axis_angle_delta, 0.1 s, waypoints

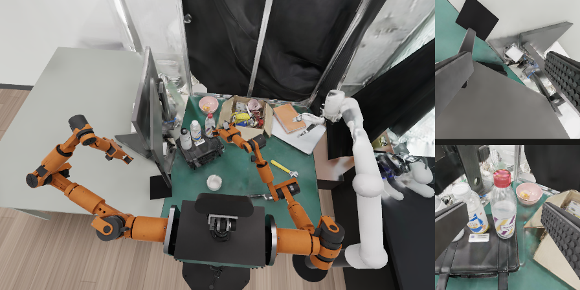R 625 53 363, 71 45 -53, 53 -85 -1, 73. L 345 477 473, 31 1 -95, 59 78 20, 73. Camera -118 13 1469, 48 3 -88, 8 -100 1

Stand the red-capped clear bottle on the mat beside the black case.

right position: 0.9 1.1 0.8; rotation: 0.24 -0.88 0.41 1.8
left position: 0.0 0.0 -0.1; rotation: 0.24 0.95 0.17 0.1
